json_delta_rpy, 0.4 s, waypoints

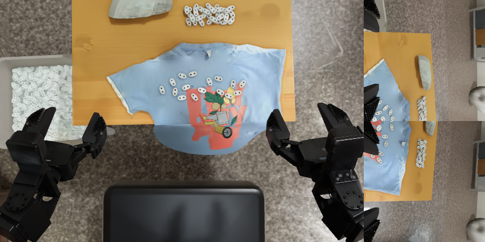R 371 -237 198, 78 10 -62, 14 -99 1, 82. L 367 224 196, 77 -12 -62, -14 -99 2, 82. Camera 307 -5 907, 4 1 -100, -1 -100 -1

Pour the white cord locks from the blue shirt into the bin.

{"right": {"position": {"x": 16.5, "y": -4.2, "z": -33.1}, "rotation": {"roll": -0.7, "pitch": 11.2, "yaw": -2.3}, "grip": 0.72}, "left": {"position": {"x": 16.9, "y": -13.2, "z": -32.5}, "rotation": {"roll": -1.8, "pitch": 11.4, "yaw": 7.8}, "grip": 0.73}}
